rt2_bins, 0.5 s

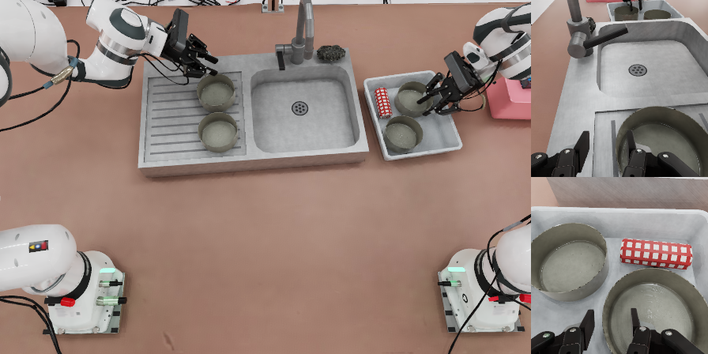R 521 -467 49, -14 61 -78, 97 23 0, 43. L 612 196 142, 0 -78 -63, -100 1 -2, 43. Camera -99 33 1037, 36 1 -93, 0 -100 -1

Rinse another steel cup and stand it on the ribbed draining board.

0 127 130 123 128 128 128 133 128 138 146 129 128 127 132
